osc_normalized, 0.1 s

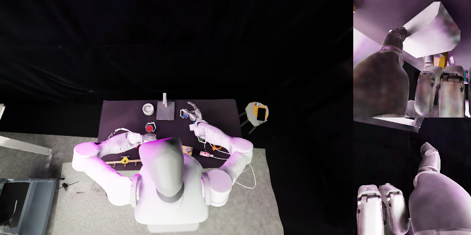R 554 -114 154, 48 88 -1, -76 42 50, 94, tips -55 -48 194, -56 -163 197, -24 -81 96, -2 -80 90, 17 -88 80. L 274 117 40, -21 -24 -95, 42 -90 14, 50, tips -46 69 189, -48 137 195, -24 86 93, -4 87 86, 15 92 76. Camera 41 -14 1267, 36 -2 -93, -3 -100 2

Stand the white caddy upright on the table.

[-0.045, 0.033, 0.035, -0.018, -0.031, 0.105, -0.13, 0.031, -0.075, 0.013, 0.045, 0.108, 0.025, 0.000, 0.000, 0.000, 0.000, 0.000, 0.000, 0.000, 0.000, 0.000, -0.005, 0.000, 0.071, 0.000, 0.000, 0.000, 0.92, 0.000, 0.000, 0.000, 0.000, 0.000, 0.000, 0.000, 0.000, 0.000, 0.000, 0.000, 0.000, 0.000, 0.000, 0.000]
